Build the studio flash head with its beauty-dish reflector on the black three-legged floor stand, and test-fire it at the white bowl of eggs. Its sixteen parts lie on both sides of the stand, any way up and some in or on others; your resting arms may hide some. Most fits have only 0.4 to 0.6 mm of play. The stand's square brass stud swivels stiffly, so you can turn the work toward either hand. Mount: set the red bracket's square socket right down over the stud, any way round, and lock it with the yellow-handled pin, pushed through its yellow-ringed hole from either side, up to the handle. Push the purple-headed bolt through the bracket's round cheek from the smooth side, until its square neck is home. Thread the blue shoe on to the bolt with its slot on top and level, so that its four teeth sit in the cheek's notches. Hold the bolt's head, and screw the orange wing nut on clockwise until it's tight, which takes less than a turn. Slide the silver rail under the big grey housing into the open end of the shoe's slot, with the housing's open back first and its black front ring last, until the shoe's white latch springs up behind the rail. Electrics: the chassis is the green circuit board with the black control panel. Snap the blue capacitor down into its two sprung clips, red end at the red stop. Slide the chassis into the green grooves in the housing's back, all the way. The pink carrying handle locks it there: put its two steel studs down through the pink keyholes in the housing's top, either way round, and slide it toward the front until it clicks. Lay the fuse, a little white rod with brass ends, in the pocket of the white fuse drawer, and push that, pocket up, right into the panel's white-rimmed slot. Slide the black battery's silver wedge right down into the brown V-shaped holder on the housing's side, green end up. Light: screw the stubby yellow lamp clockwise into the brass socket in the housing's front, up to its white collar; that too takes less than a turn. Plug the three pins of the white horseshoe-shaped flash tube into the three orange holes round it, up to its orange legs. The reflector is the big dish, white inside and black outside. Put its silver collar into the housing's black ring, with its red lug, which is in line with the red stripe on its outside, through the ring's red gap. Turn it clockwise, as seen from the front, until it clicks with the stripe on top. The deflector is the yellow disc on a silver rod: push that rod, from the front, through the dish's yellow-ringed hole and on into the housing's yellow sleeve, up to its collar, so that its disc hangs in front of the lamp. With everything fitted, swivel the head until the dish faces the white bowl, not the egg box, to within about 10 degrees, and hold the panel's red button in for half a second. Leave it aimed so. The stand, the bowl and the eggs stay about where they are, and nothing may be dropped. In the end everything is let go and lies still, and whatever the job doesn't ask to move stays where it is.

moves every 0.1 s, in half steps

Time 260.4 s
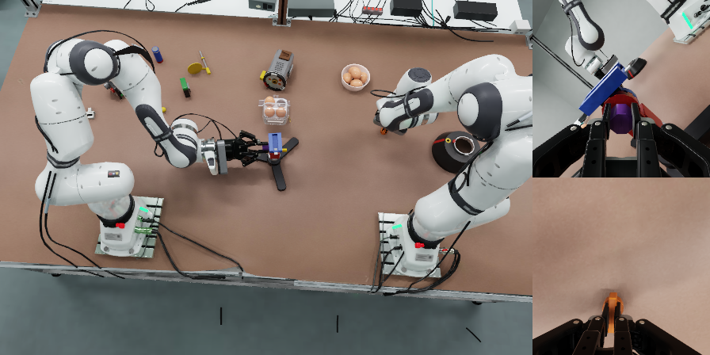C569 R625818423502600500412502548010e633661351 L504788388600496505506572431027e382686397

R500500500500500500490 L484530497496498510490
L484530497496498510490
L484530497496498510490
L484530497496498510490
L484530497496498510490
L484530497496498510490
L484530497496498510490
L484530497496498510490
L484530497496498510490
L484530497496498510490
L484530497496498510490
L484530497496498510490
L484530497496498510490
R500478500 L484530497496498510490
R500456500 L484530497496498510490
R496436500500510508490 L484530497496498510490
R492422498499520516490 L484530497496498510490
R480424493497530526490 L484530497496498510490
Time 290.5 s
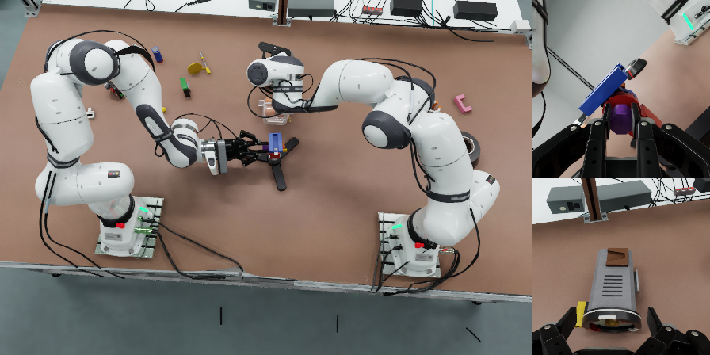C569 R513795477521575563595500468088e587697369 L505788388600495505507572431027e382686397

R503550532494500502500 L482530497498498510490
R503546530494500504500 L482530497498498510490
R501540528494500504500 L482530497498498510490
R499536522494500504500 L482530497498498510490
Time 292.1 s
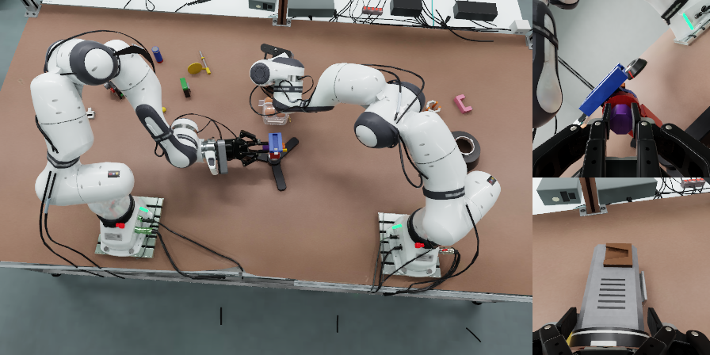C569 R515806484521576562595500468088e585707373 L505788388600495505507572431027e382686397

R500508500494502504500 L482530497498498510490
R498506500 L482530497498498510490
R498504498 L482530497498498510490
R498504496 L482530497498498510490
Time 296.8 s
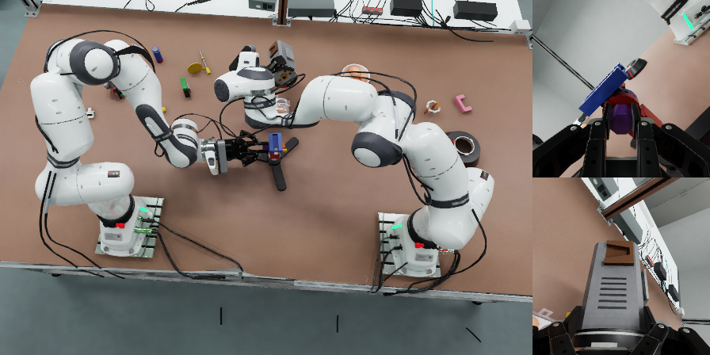C569 R514771462551552568555419520079e577698357 L505788388600495505507572431027e382686397

R516412445504472448490 L482530497498498510490
R518412443504472448490 L482530497498498510490
R518414441502472450490 L482530497498498510490
R518416439502472450490 L482530497498498510490
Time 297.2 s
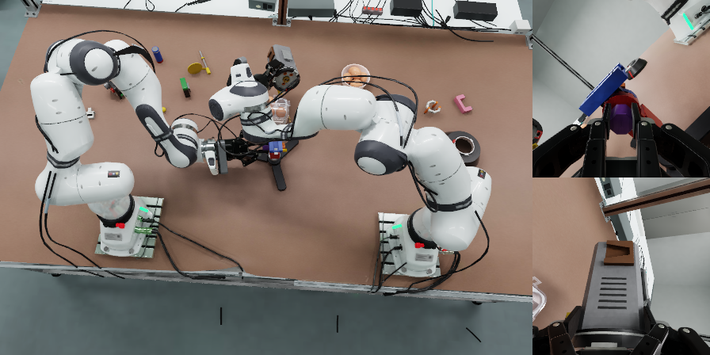C569 R514764451555541573530409528079e576693351 L505788388600495505507572431027e382686397

R519418437502472450490 L482530497498498510490
R519418435504472448490 L482530497498498510490
R519422433504472448490 L482530497498498510490
R517424431504472448490 L482530497498498510490
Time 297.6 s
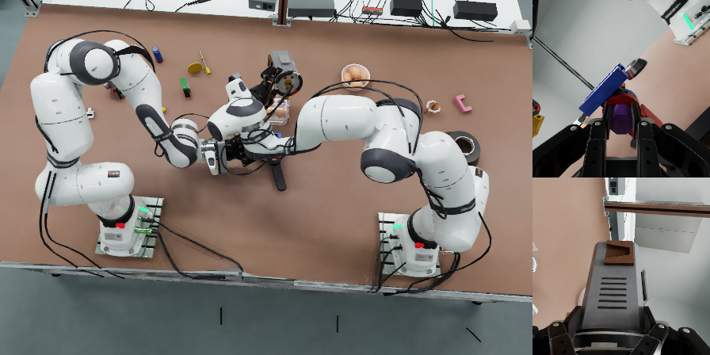C569 R515757440555529578502406533079e576688344 L505788388600495505507572431027e382686397

R517426429502474448490 L482530497498498510490
R517428429502474448490 L482530497498498510490
R515430429502474450490 L482530497498498510490
R515432427502472450490 L482530497498498510490
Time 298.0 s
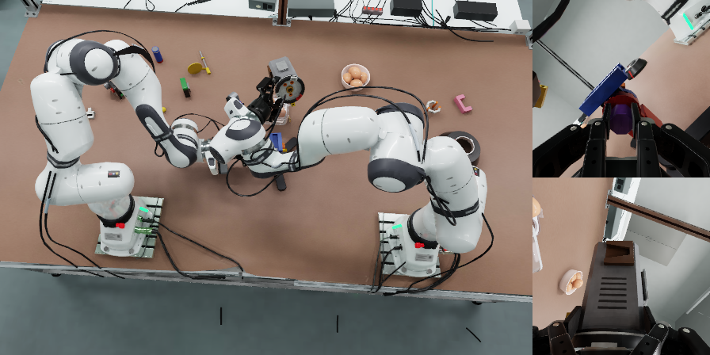C569 R515752428553517583474410535079e577684337 L505788388600495505507572431027e382686397

R513436427502472450490 L482530497498498510490
R513438425502474448490 L482530497498498510490
R513442423502474448490 L482530497498498510490
R513444425502474448490 L482530497498498510490
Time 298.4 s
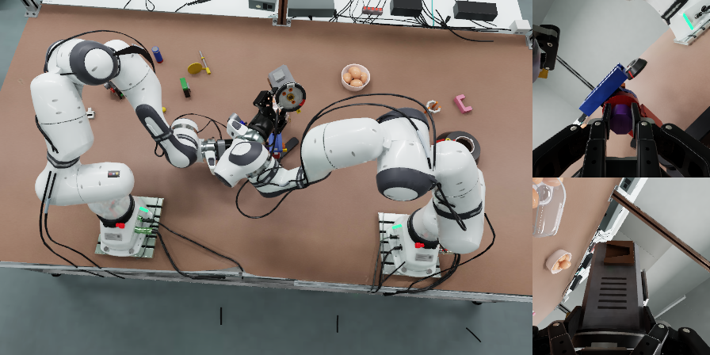C569 R516748415548506587448421534079e578680331 L505788388600495505507572431027e382686397

R510452450503478464490 L482530497498498510490
R510454456505480468490 L482530497498498510490
R511454464503480470490 L482530497498498510490
R509456466503480470490 L482530497498498510490
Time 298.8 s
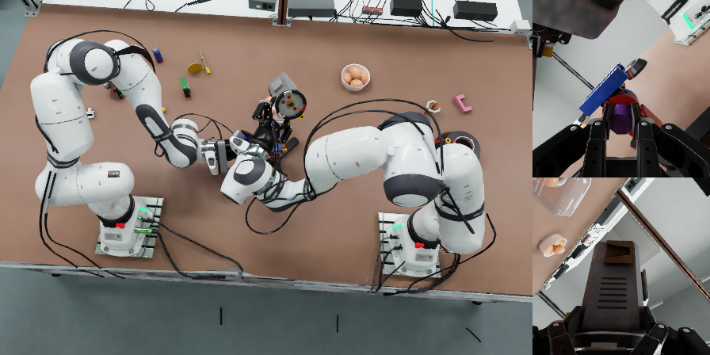C569 R516746406543499590433433531079e580678327 L505788388600495505507572431027e382686397

R507460476503484478490 L482530497498498510490
R507460478505484482490 L482530497498498510490
R505462482505486484490 L482530497498498510490
R505464484505486484490 L482530497498498510490
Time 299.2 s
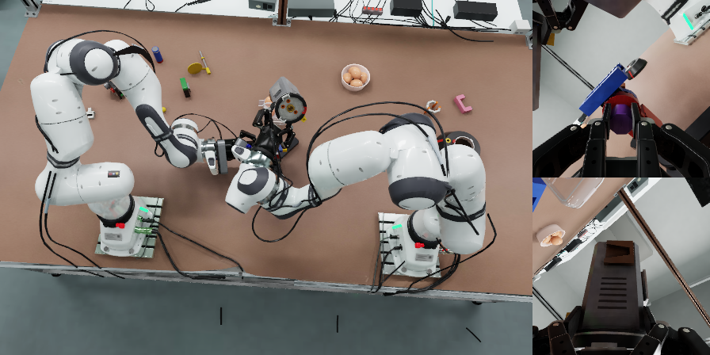C569 R517745402540496592425440529079e581676326 L505788388600495505507572431027e382686397

R505464484505486486490 L482530497498498510490
R505464484506486488490 L482530497498498510490
R503464484506486488490 L482530497498498510490
R503464486504486488490 L482530497498498510490
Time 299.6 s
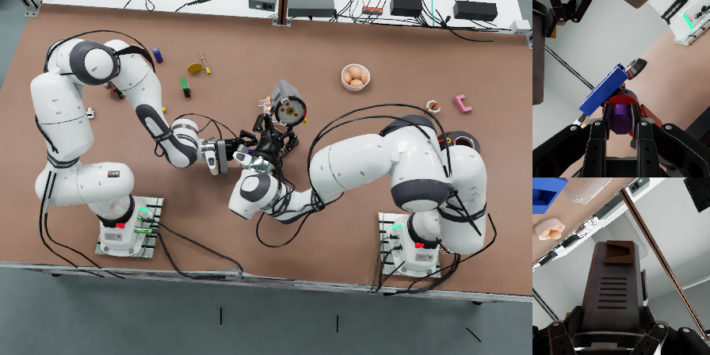C569 R517744398537493593421446528079e581675324 L505788388600495505507572431027e382686397

R504464490504488490490 L482530497498498510490
R504464496506488494490 L482530497498498510490
R504466502506490498490 L482530497498498510490
R504468506506490498490 L482530497498498510490
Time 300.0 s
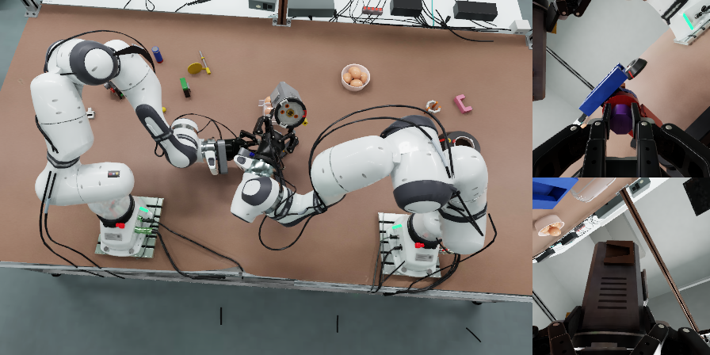C569 R517744397536492593419448527079e582675324 L505788388600495505507572431027e382686397

R504468506506490500490 L482530497498498510490
R502468506506490500490 L482530497498498510490
R504472504504492500490 L482530497498498510490
R506482504 L482530497498498510490
